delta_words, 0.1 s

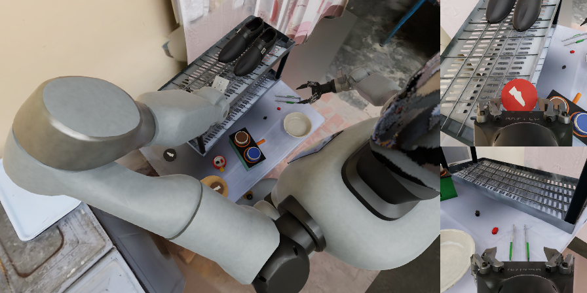R 420 1040 671, -81 58 6, 8 0 100, 86. L -9 747 426, 8 87 49, 92 13 -37, 67. Camera 1091, 0 94 34, 100 0 0

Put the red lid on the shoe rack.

R close 1 L left 6 down 1 away 16 tipaway 0 close 11
